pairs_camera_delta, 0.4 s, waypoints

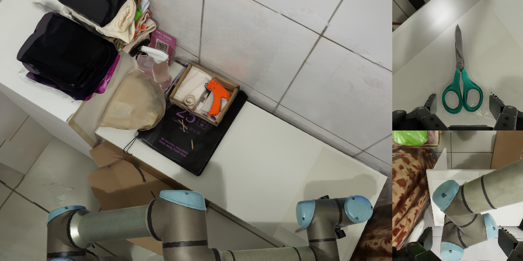R 314 348 967, 25 -13 96, -86 -49 16, 88. L 444 309 1404, -1 30 95, -33 -90 28, 75. Camera 1454, 0 -30 -95

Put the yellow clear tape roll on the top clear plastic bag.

L: position x=-41 y=-86 z=-43 rotation rx=+0.0 ry=+0.2 rz=-0.1 grip=-18
